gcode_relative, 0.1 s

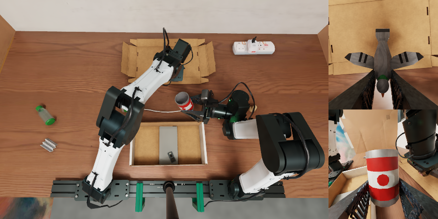R 306 -63 136, 20 98 -8, 98 -20 -7, 52. L 479 -6 63, 39 -3 -92, -8 -100 0, 30. Camera 65 30 790, 32 -1 -95, 0 -100 1

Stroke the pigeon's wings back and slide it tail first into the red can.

T1 G91 G1 X0.0 Y0.0 Z0.0 A0.0 B0.0 C0.0 S40.2
T2 G91 G1 X-0.1 Y8.3 Z1.2 A-0.2 B0.3 C1.6 S12.1
